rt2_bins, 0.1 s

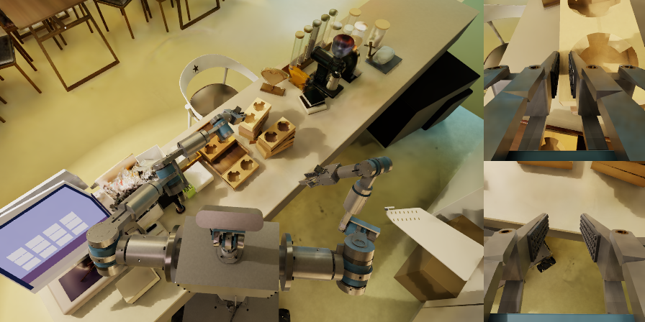R 418 -299 229, 27 42 -87, 83 -55 -1, 38. L 814 7 163, 65 -30 -70, -51 -85 -11, 10. Camera -162 -34 1406, 48 2 -87, 7 -100 2

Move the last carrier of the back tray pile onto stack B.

0 128 128 128 128 128 128 145 128 127 127 128 128 128 237
